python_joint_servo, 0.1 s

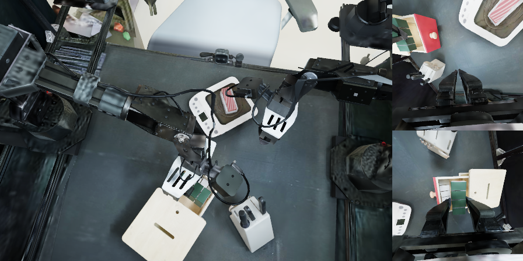R joints -9 16 1 -23 64 25, 134 -23 138, 37 12 -92, 86 -41 29, 37. L joints -16 -4 25 23 68 -2, -6 139 147, 34 -14 -93, -86 37 -37, 0. Camera 178 -6 745, -29 -4 -96, -16 99 0
right.servo_j([-0.149, 0.273, 0.019, -0.393, 1.120, 0.429])
right.gripper.move(0.037)
left.servo_j([-0.273, -0.068, 0.441, 0.400, 1.179, -0.028])
left.gripper.move(0.000)

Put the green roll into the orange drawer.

right.servo_j([-0.142, 0.290, 0.041, -0.410, 1.092, 0.445])
right.gripper.move(0.026)
